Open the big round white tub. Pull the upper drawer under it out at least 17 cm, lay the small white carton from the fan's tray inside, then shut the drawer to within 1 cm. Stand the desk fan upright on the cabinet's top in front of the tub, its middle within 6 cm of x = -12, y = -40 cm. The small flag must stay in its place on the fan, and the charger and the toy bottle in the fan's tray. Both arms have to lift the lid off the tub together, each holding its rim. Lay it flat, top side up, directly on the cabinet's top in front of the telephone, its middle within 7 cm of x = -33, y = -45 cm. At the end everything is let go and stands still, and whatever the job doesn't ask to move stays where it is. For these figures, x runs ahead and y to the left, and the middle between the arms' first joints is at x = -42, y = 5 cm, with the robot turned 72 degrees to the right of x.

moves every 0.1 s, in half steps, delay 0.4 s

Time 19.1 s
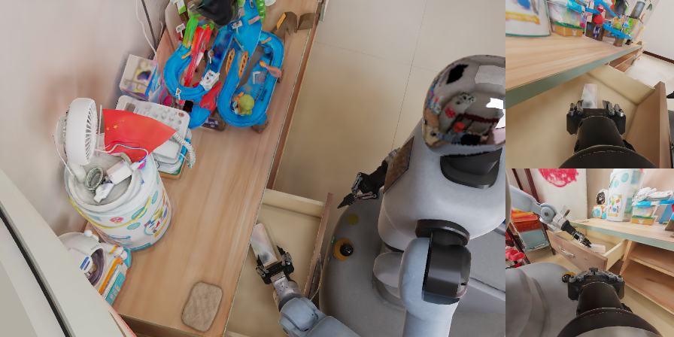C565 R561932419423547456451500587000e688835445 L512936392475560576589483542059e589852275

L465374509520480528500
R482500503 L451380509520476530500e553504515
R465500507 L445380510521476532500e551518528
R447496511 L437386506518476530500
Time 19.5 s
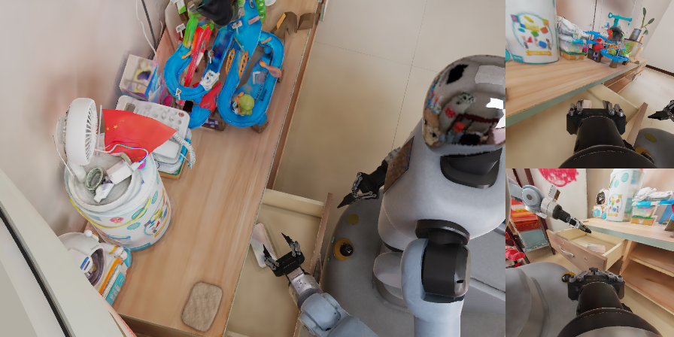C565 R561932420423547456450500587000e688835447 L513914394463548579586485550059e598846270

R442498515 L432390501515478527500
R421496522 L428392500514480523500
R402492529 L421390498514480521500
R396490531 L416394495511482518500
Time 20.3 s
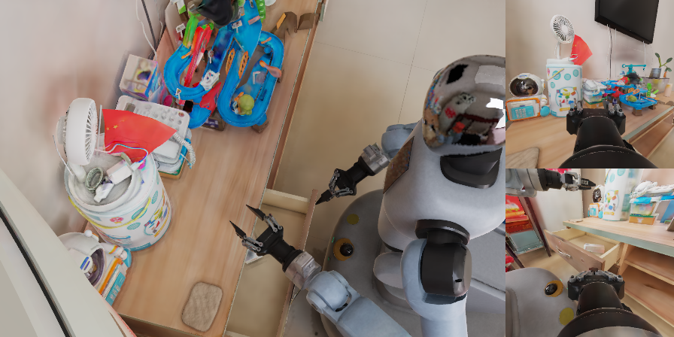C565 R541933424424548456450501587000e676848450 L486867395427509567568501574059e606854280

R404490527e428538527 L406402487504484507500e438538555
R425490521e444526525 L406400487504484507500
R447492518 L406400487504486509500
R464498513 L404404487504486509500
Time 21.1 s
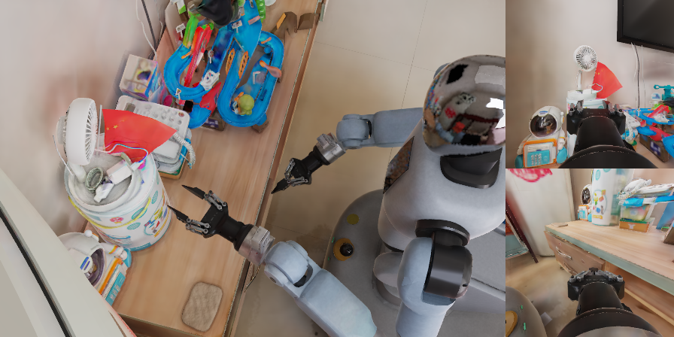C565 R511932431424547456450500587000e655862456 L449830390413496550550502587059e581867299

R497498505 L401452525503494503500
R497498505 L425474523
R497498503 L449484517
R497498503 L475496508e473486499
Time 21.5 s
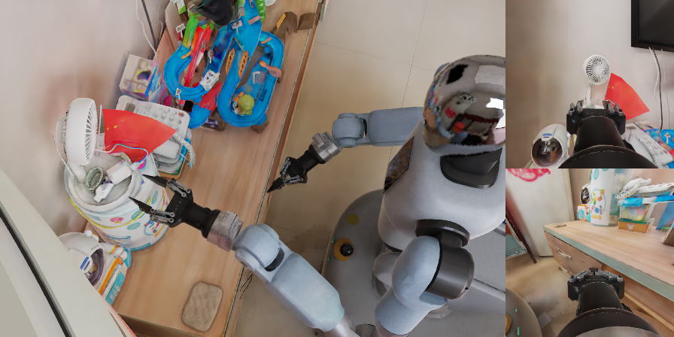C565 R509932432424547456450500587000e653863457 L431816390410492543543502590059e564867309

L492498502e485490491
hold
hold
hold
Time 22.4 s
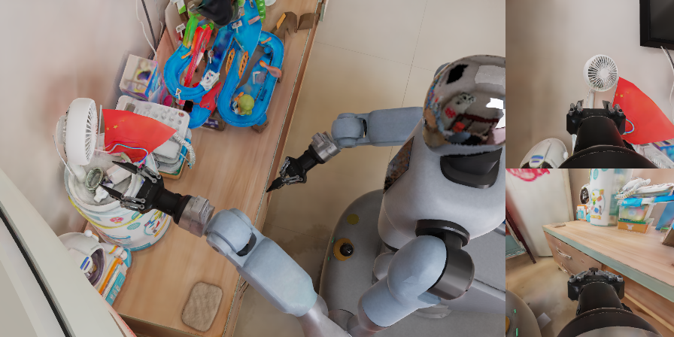C565 R509931433423547457451499587000e655862457 L416810395409491541541501591059e548863317

R522398496524494523506 L431490530e441460519
R498380492528492528517 L444492523
R492380494532492527513 L455492520
R490390492527494524516 L476496512500500498460
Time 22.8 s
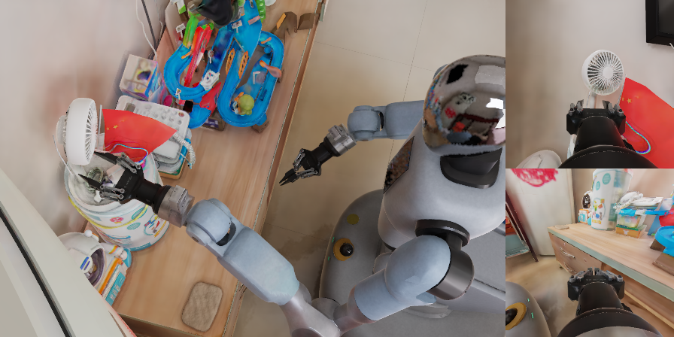C565 R521921437421546460451491587006e666855459 L403808401409491541541501591059e539858322

R492404492522494521511 L493498504500500498460
R496440493516496514509 L502484501497502495460e484484486
R500464492510496508505 L504470499493500489470e473472484
R506490490 L505454497493500489474
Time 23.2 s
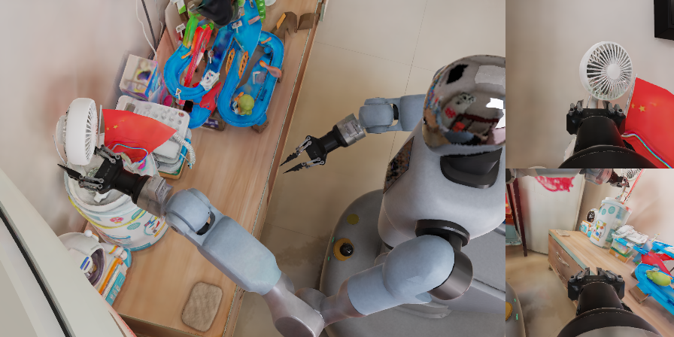C565 R519899438415539465452466581023e672849460 L395806405409491541541501591054e531853325

R507500494 L509442502496500493474
R507508494 L506444499500500498474
R507506494 L504456499e488486493
R507506494 L502474500e493492489
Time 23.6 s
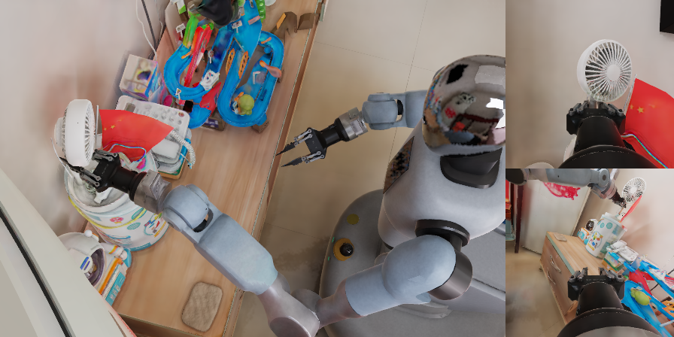C565 R516886437412534467454452575034e674846461 L394806405409502542542502591026e528849324

R507506494 L501478498
R505506495 L502474500503500505490
R503504495 L501474498503500505490
R501502498 L502480500
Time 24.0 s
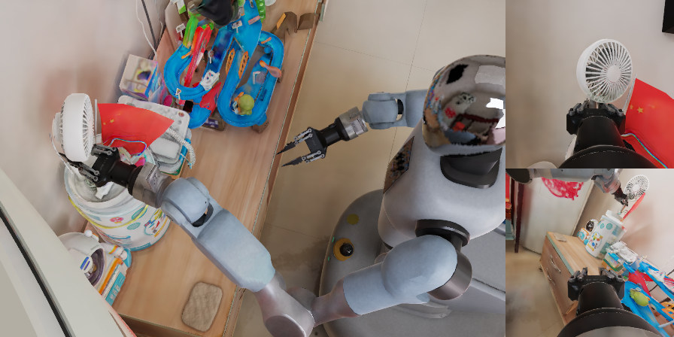C565 R517886437412534467454453575034e675846461 L395803405409505542542502591026e525847324

L502486500
L500494500
hold
hold
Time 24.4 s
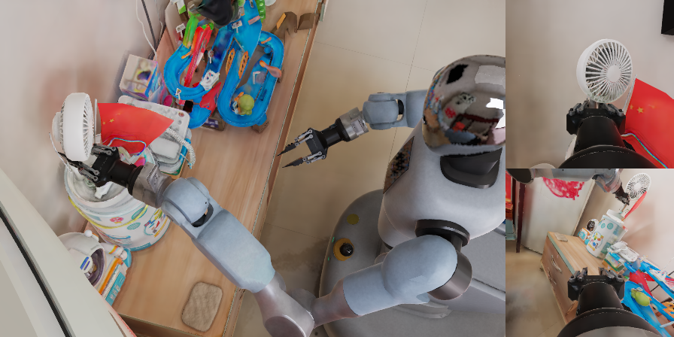C565 R517887437412534467453453575034e675846461 L395800405409503542542502591026e525846324

hold
hold
L518500497500504500490
L538500494500508500490
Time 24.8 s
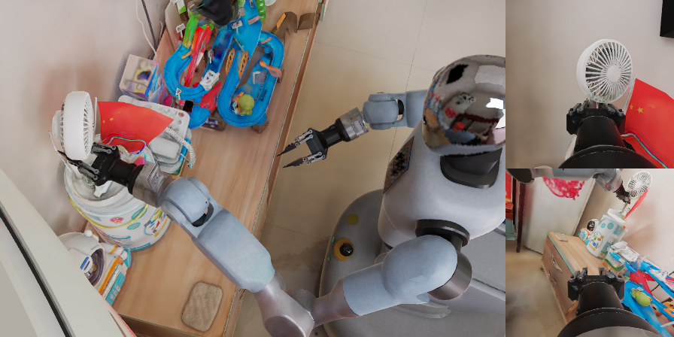C565 R517887437412535467453453575034e675846461 L395800405409502542542502591026e525847323

L571500488500514500490
L594502488498518500490e536512416
L608500487498520500490e539504403
L612498488498522500490
L615500491498524500490
L612500486498522500490
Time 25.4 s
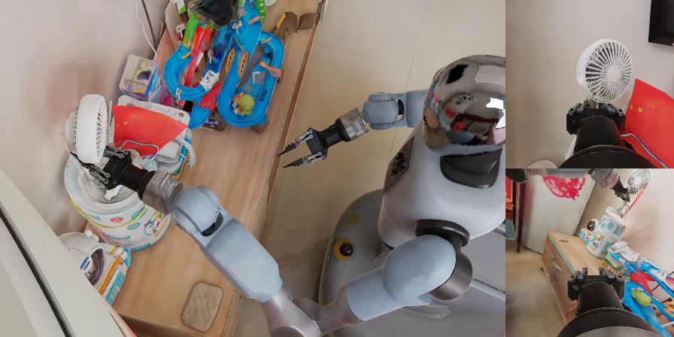C565 R517887437412535467453453575034e675846461 L407799403413502550550501587026e530849314

L611504484498520500490e551476400
L611506484500522500490e553462392
L604528486498524500490
L598550487498526499490
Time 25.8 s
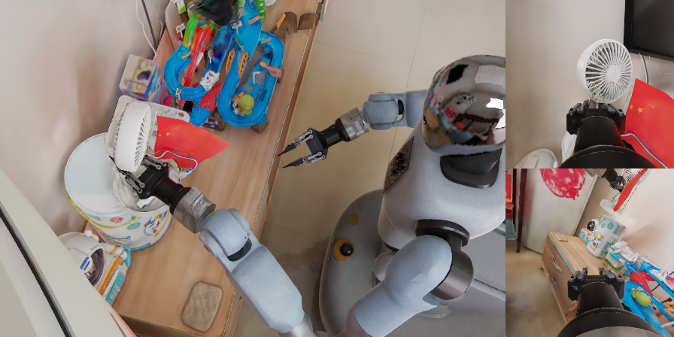C565 R517887437412535467453453575034e675846461 L430798401422502563563502578026e540848296

L569584487497524497490
L545602489498522499490e561476447
L516622490497518497490e544490470
L502628491499514494490
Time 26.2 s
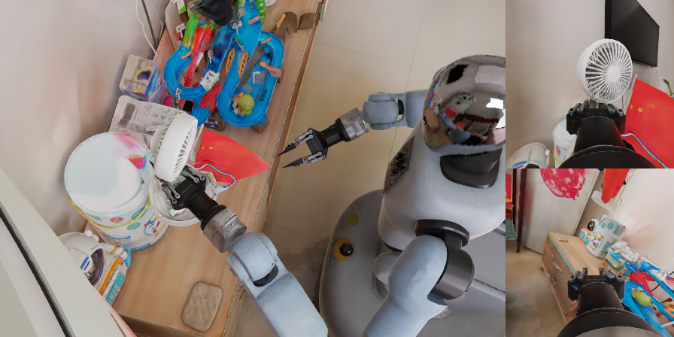C565 R517887437412535467453453575034e675846461 L452802399435502576576503565026e551843278

L494628493499514494490
L494626493499514494490
L492626492499514494490
L494626493499514494490
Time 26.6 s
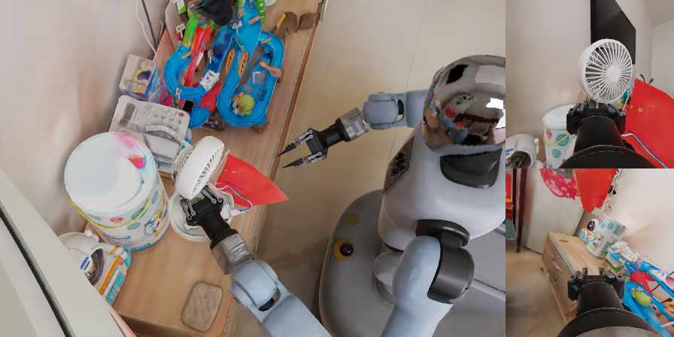C565 R517887437412535467453453575034e675846461 L458818398446501584584505554026e561841270

L492624494499514496490
L492618494499514496490e493536539
L490618494499512496490e491536544
L490612492501512496490
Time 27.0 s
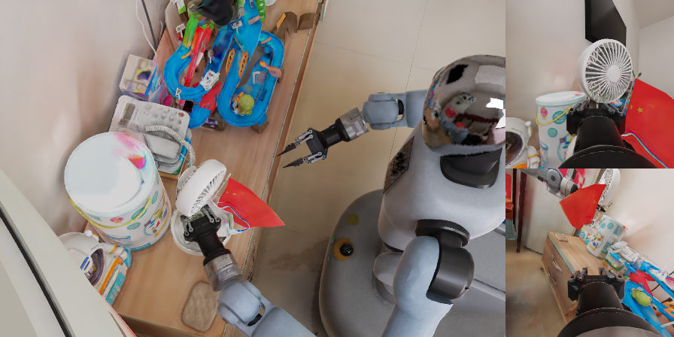C565 R517887437412535467453453575034e675846461 L459841398457502590590504543026e562844272

L490590492501508496490
L490566494
L495544497
L498538500
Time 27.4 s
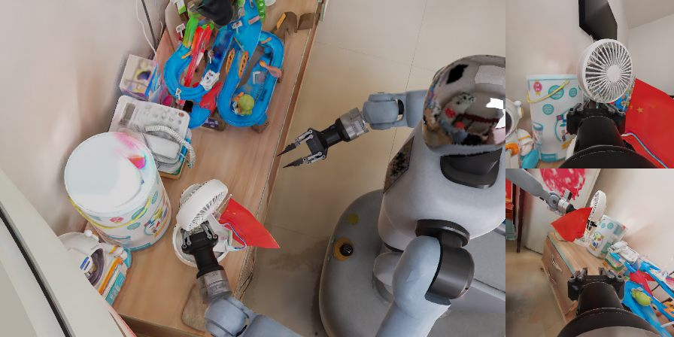C565 R517887437412535467453453575034e675846461 L459866398469502595595504531026e560850280

L498534500
L498532500
L500522500
L500510500
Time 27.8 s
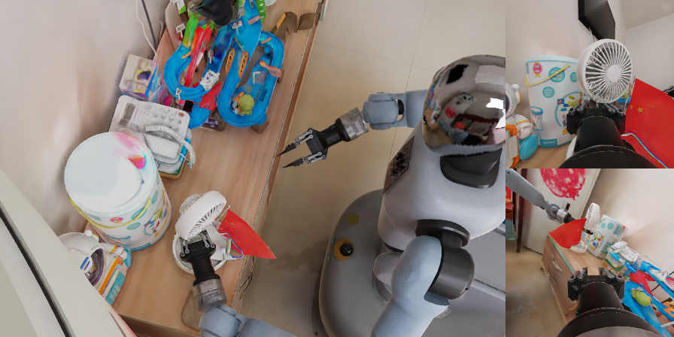C565 R517887437412535467453453575034e675846461 L458876397470503595595504530026e558853285

hold
L502504500
L502504500
L502504500
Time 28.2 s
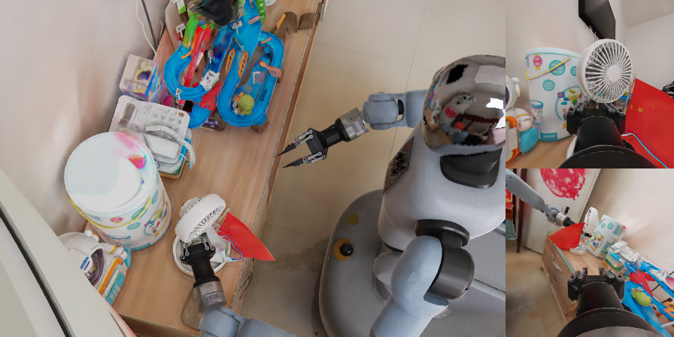C565 R517887437412535467453453575034e675846461 L457880397470503595595503530026e558854286

hold
L502504500
hold
hold
hold
L500502502500502500514
L500502502500502500506
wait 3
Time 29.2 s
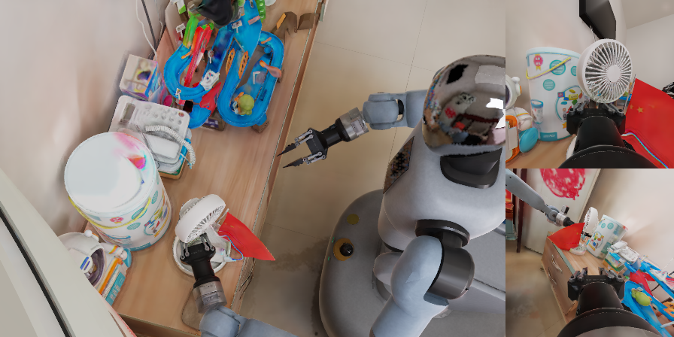C565 R517887437412535467453453575034e675846461 L458880397470502595595502530027e558854286

hold
L501510496507500502500
L503518489516500504500
L509526463509500504506
L510528435500498502506
L494512436489500515507
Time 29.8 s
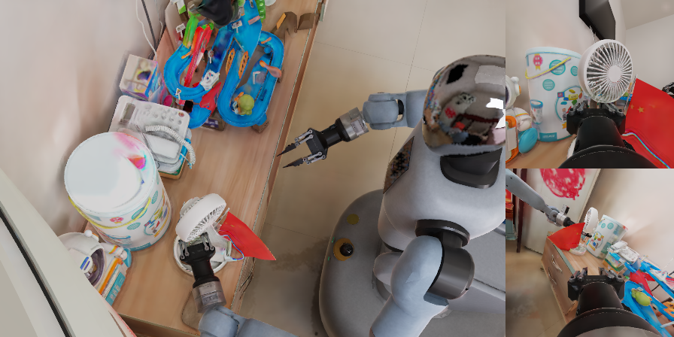C565 R517887437412535467453453575034e675846461 L457880397471501596596503529032e558854287

L483504451482502527500
L468486465478502536500
L466486472477502539500e483490498
R487492497504500501500 L463478476477500539500e486494502
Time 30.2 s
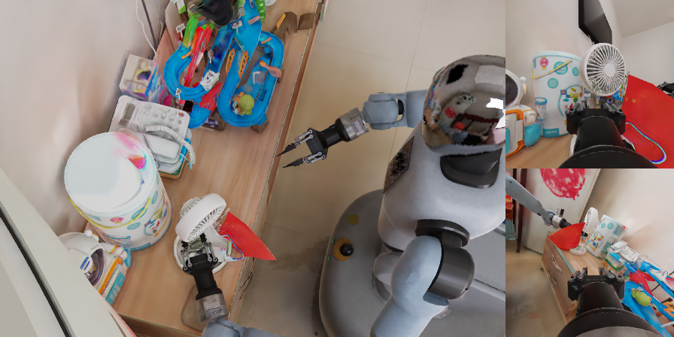C565 R517887437412535467453453575034e675846461 L459883388472496596595509528038e558855287

R474484494509498504500 L461474477479500538500
R441462488518496508500 L464462480479500538500
R420452485527494510500 L462458479477496539500
R399430478535492514500 L467444486477494539500e505490486
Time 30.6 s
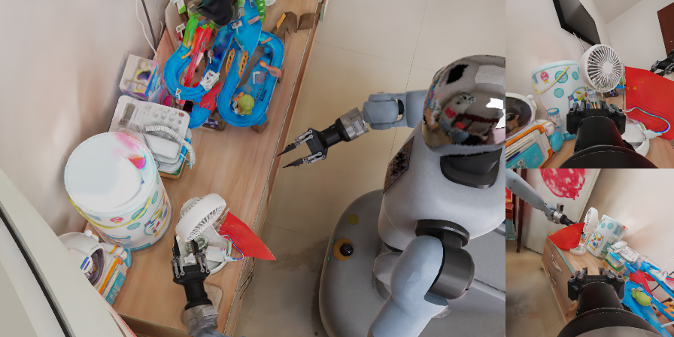C565 R517887437412535467453453575034e674847462 L455881383474503596590536523040e555852285

R391428478537492515500 L470434489479494538500e509494487
R386420475537490515500 L469428491481490538496
R387426477536490513500 L471432493476488537500
R387428479537490515500 L477436498474488534500
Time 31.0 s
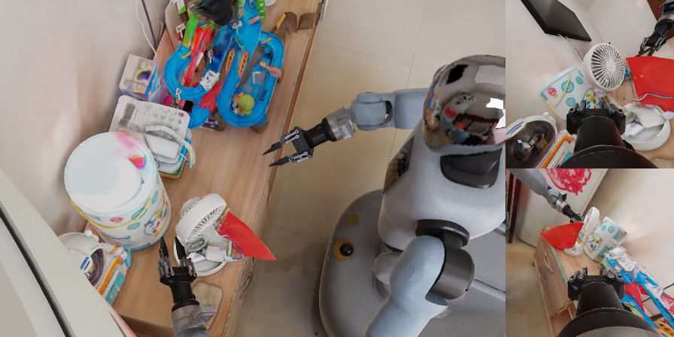C565 R502879435411537472454437562034e659855466 L447873380470513594573566515040e553849283

R387432479539492515500 L480436501473486532500
R387432479538492513500 L481442505471484530500
R387430477536492513500 L483446506470482528500
R390432481536494513500 L485446508470480526500
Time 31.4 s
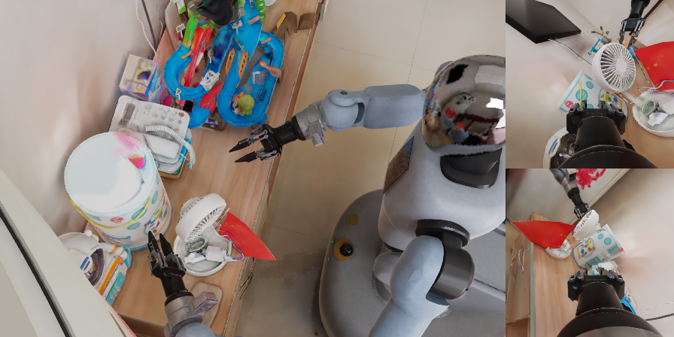C565 R479864431410535476458418539034e632863474 L440859379458519589552585507037e555847279

R392438480536492511500 L488450509469480524500
R416452484529494509500 L491456513472484521500
R436464492520496507500 L493464512475486517500
R463484491513498503500 L496478507484488510500
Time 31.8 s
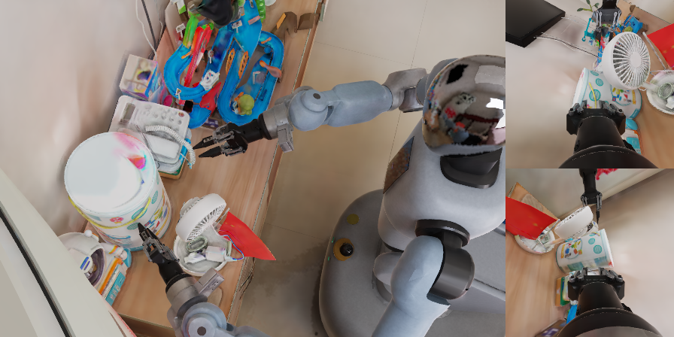C565 R457850427407532481465407512034e605862478 L434849379441527576533594492037e555844276

R477490498509500502500 L500484506491494506500
R489498497
R496500499
L497504497
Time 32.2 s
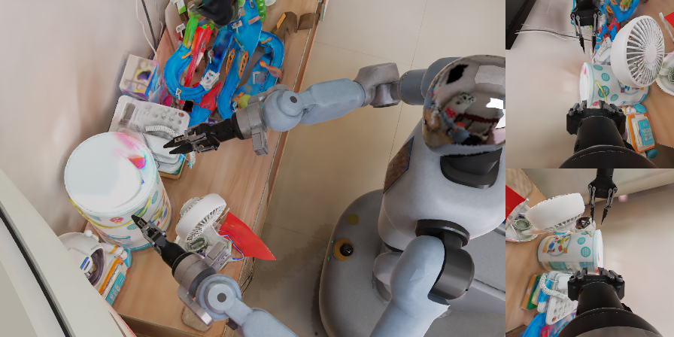C565 R444841424406530483470405496034e588858479 L432842381429531564523595479037e553843276

L497506497
L499504496
L500504498
hold
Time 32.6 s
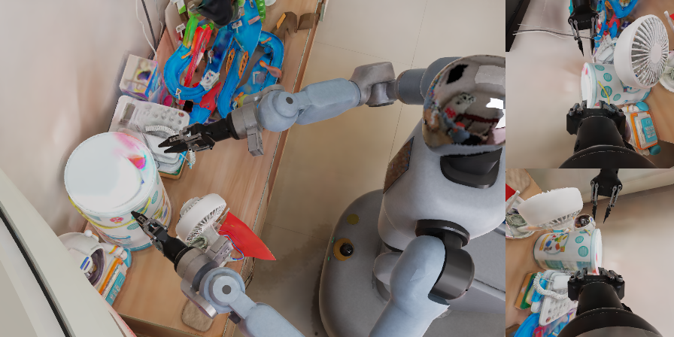C565 R442841424406530483470405495034e585857478 L432841381429531563522595478037e552842276

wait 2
R485504498 L492506508
R472508497 L482510517
R468510496 L477510522
R468510496 L477510522
R474508496 L482508519
R481504499 L489504513
R490502501 L494500508
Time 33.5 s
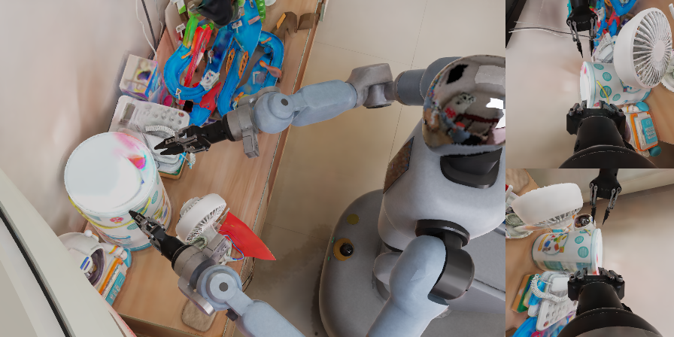C565 R438843423406531483470405494034e583856477 L429844383428532562523595477037e550843279

R494500501 L497498505
R498498500500500500466 L499498504500500502464
R498496500500500500466 L499496502500500502464
R500498500498500500477 L501498504500500500475
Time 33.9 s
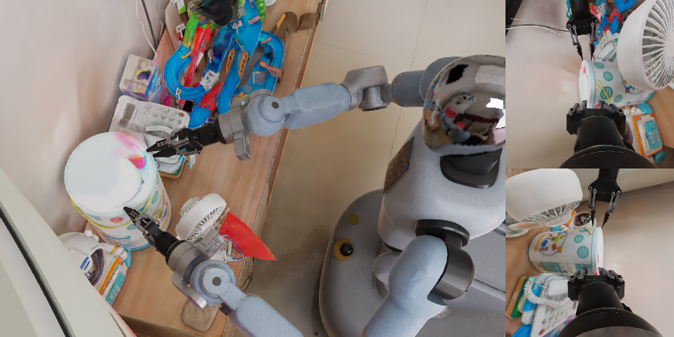C565 R434844422406531483470405494034e580856475 L427845386428532562523595477037e548845282

R500504500498500500482 L502504501500500498483
R500502500500500500482 L502504501500500498483
R500502500500500498482 L502504501500502500483
R500496500 L502496501
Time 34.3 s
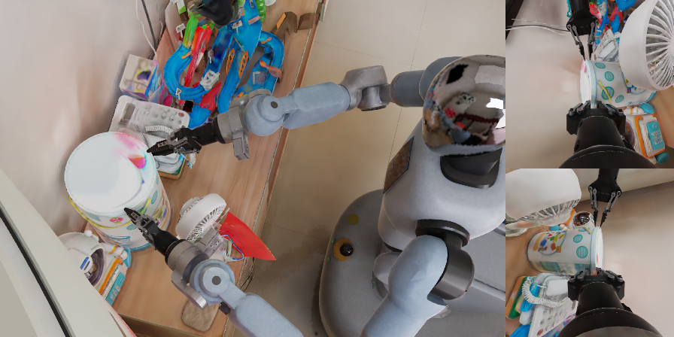C565 R434843422406530483470405494019e580856475 L426844386428531562522595478018e548845282

R500488500 L502490501
R500472500 L502472501
R500458500 L500458502
R500444498 L499444502
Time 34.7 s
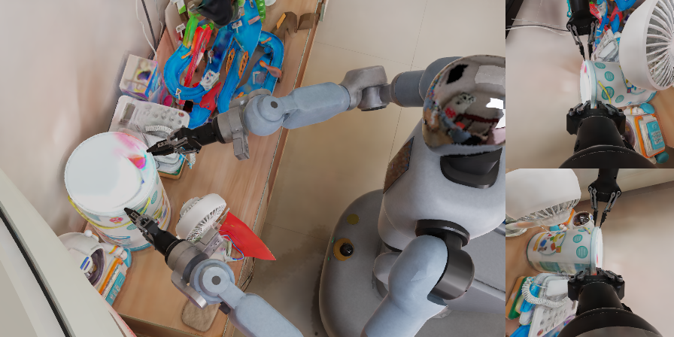C565 R434843422406531483470405495019e579856475 L426844386428531562522595478018e547845282

R500436498e477478514 L498438500
R500446498e481480515 L498444500
R500456498 L500456502
R500476498 L500476502
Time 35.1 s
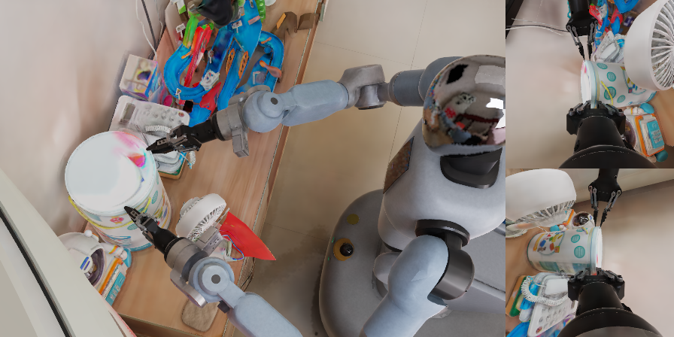C565 R434839423407533483468406495018e577854476 L427840386429533562523594477017e546843282

R500484500 L500482502
R500488500 L500488502
R500488500 L500488502
R500488500 L500488502
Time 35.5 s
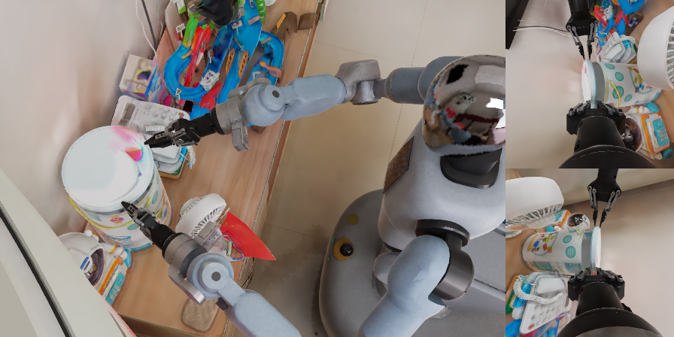C565 R434833422407532483468405495018e574852477 L426834386429532562523595477017e544842282

R500488500 L500488502
R500490498 L500490502
R500494498 L500494502
hold
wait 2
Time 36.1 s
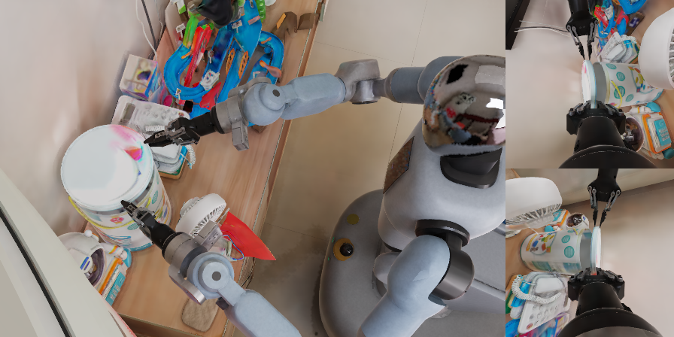C565 R434832423407532483469405495018e574851477 L426833386428532562522595477017e544842282

R516498506 L517498508
R532498512 L531498515
R560500524500500502490 L558500526
R578502532 L578500532500500502490
R589500535500498502490 L590498539
R592498536500500502490 L593498540500500502490
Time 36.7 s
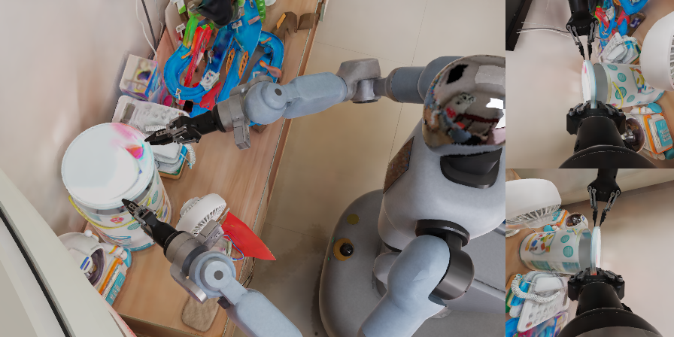C565 R436830423406531483470405495018e576851479 L428831387428531562521595478017e544842282

R592498538501500504490 L593498540501500504490
R592500536 L595498540
R592500538502500501490 L595500540
R592496538 L593496542500502502490
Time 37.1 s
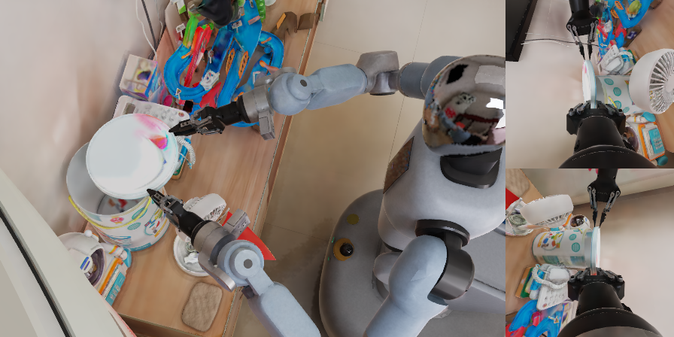C565 R451830430406529483472404494018e590853486 L443831394428530562520595478017e550844280

R592502538502500501490 L593502542501502504490
R594508538503500503490 L595508540
R593526532 L593526534
R591540526 L590538529500502500490e559536512
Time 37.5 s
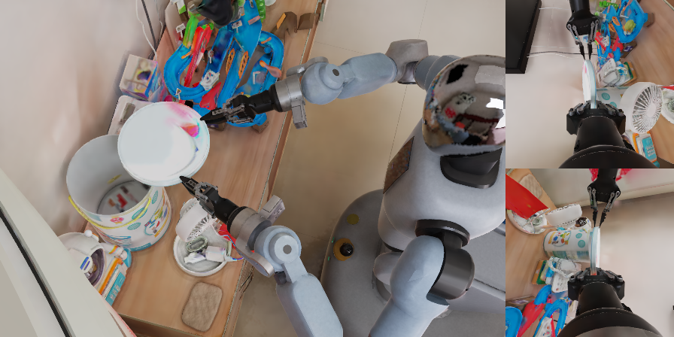C565 R472828439405527483474404494018e614850495 L464829402427527562518596479017e555847280

R583560518500502500490e634456484 L584560520e584536505
R578574513e623458473 L576574514501504498490
R567590505499504496490 L566590506
R560596499500504494490 L556596500e592500479
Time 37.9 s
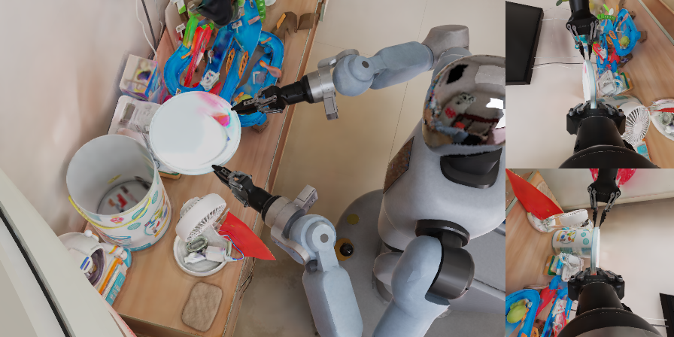C565 R490831445404524483477403493017e639842498 L482832409426525563515597479017e562851280

R554602494499502494490 L550602495497502497490e591498483
R552602493499502496490 L548604494499504494490
R552606493499502494490 L548606494497504495490
R550606493499502494490 L546606494
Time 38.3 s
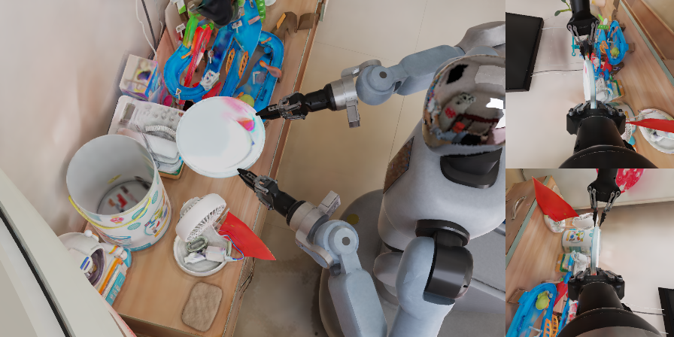C565 R503845447404523486478403493017e660834493 L495846411427523564513597480017e578853278

R540608494 L538610494e558496500
R531612494 L531614494e555502506
R517614496 L519614493
R507614496500498494490 L509614494497498497490
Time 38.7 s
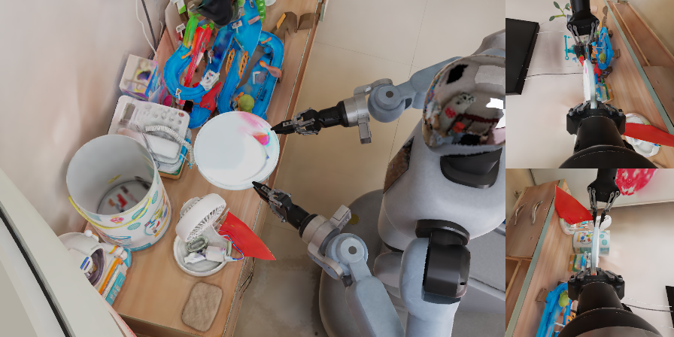C565 R513863446403523487478403494017e670831487 L503864410429523566513597480017e591852275

R493612498500496494490 L499612494497496497490
R487612497501494496490 L493612496497496497490
R485604500 L491606496497496497490
R487600499501496496490 L491600496
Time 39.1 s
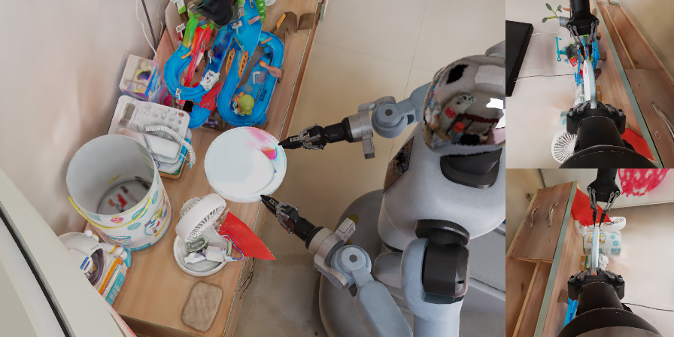C565 R516883445404524487477403494017e671835482 L507884409428524565514597480017e598853277

R494578500 L495578497
R498558500 L500558498
R500544500 L502544500
R502540500 L502540500
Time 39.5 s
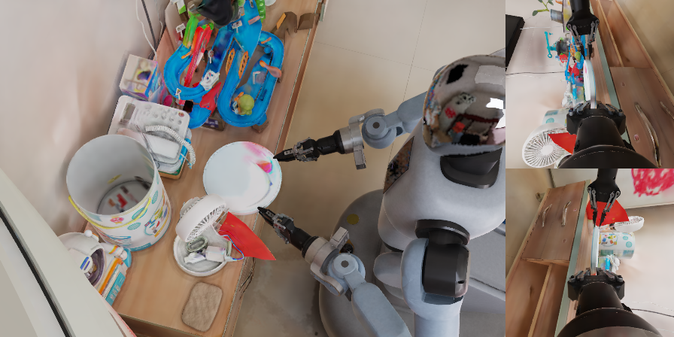C565 R513900445404525484476403493017e666843479 L505901409427525563516597480017e600856281

R504532501 L506532499
R508524498 L508524498
R508518498 L508518498
R508518498 L508518498
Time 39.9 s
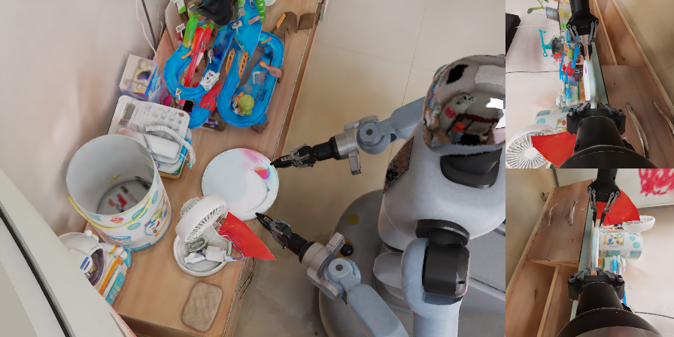C565 R511909445404524484477403493017e663848477 L503910409426524563515597480017e600859284

R508518498 L508518498
R508518498 L508518498
R508516498 L508516498
R506510499 L506512499
R504506499 L504508499
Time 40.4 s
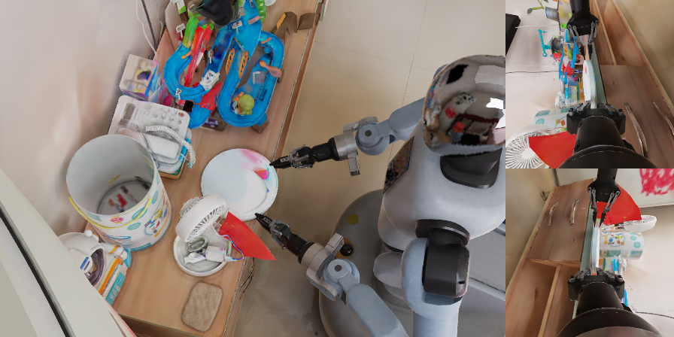C565 R511910445404524484477403493017e662848476 L503911409427525563515597480017e600859285

R504506499 L504504499
R504504499 L502504500
R504504499 L502504500
R504504499 L502502500
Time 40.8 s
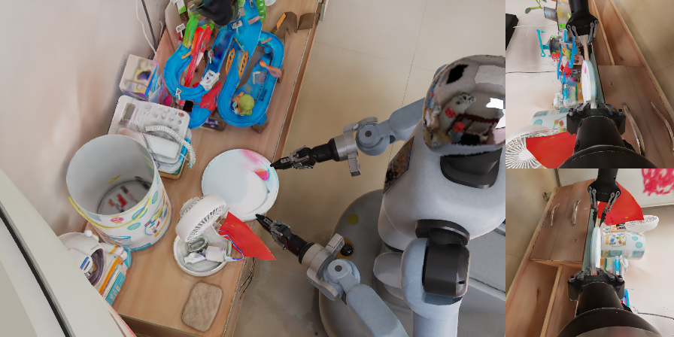C565 R511911445405526483475403493018e662848476 L504912409427526563516596479017e600859285

R502504500
R502504500
R502504500
R502504500
R502504500
R502504500
R502504500
R502504500500500498521 L502502500500498498522
R502504500500500498521 L502502500500498498522
R502502500500500500518 L502502500500500500518
R496490501499500502506 L494490500502500501505
R495488503 L489488499
R493490504 L490488501
R495492503 L494492500
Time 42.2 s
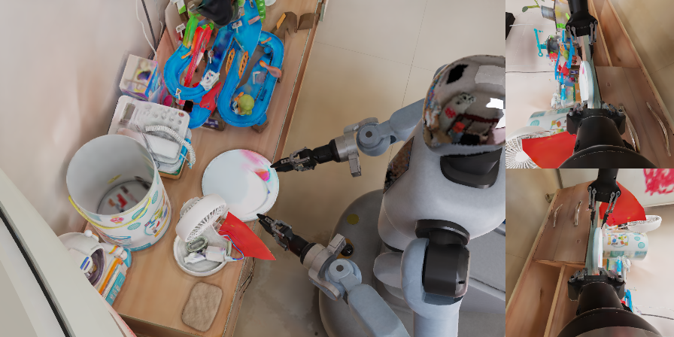C565 R513914444405527483473404493037e662848476 L506915409428528563518596478037e600859285

R511492510 L507496486
R529494515 L515498471
R540496519 L524498463
R538490519 L524490463
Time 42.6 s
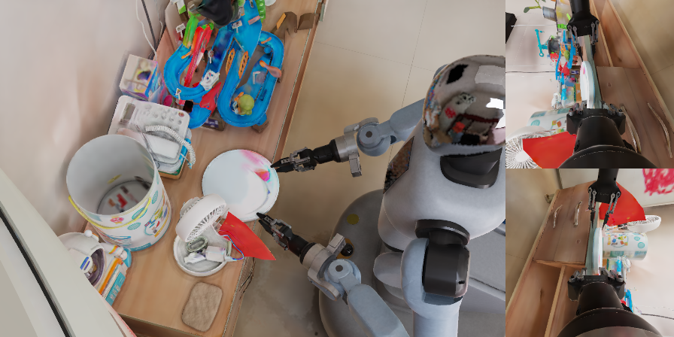C565 R512913444405527483474404494038e663847477 L505913409427527563518596479037e601858284

R529468524 L515468463
R525452525 L508450465
R517454518 L502450475
R511466512 L504462483
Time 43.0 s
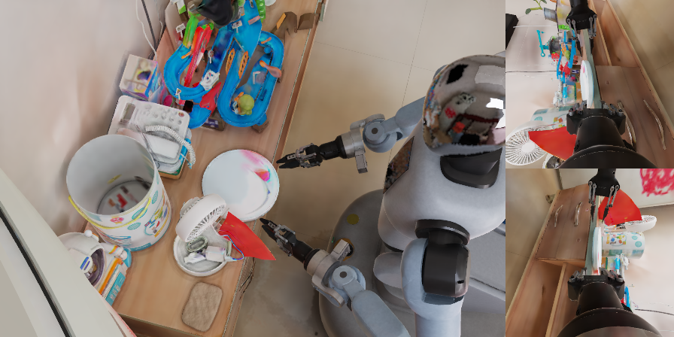C565 R518911447405526483474404494038e666844479 L508913403427527563517596479037e602855280

R506484507 L502484491
R503496503 L501494496
hold
hold
